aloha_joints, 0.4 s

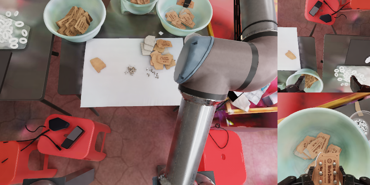R joints 80 -35 35 -90 -90 -81, 850 -326 157, 0 0 -100, -95 32 0, 50. L joints 73 -126 113 -102 -81 -15, 374 373 418, 45 2 -89, -2 100 1, 87. Camera 178 -44 768, 32 -5 -95, -3 -100 4
[1.277, -2.193, 1.964, -1.779, -1.417, -0.270, 1.00, 1.390, -0.611, 0.611, -1.569, -1.579, -1.417, 0.57]

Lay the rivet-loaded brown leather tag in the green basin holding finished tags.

[1.277, -2.193, 1.964, -1.779, -1.417, -0.270, 1.00, 1.376, -0.589, 0.572, -1.551, -1.579, -1.416, 0.11]
